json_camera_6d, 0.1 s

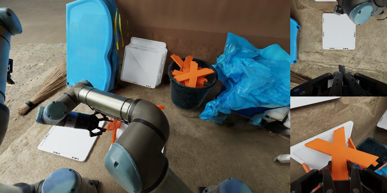R -187 152 829, 83 23 51, 19 -97 14, 41. L -592 -66 685, 0 67 74, -25 72 -65, 0. Camera 853, 0 -67 -74
{"right": {"position": [-0.187, 0.152, 0.829], "rotation": [-0.527, 0.018, 0.849, 0.188, -0.973, 0.138], "gripper": 0.041}, "left": {"position": [-0.592, -0.066, 0.685], "rotation": [0.969, 0.181, -0.168, -0.247, 0.718, -0.650], "gripper": 0.000}}

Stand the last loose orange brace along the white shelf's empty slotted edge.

{"right": {"position": [-0.187, 0.152, 0.829], "rotation": [-0.527, 0.019, 0.850, 0.188, -0.973, 0.138], "gripper": 0.060}, "left": {"position": [-0.592, -0.066, 0.685], "rotation": [0.969, 0.182, -0.169, -0.248, 0.718, -0.650], "gripper": 0.000}}
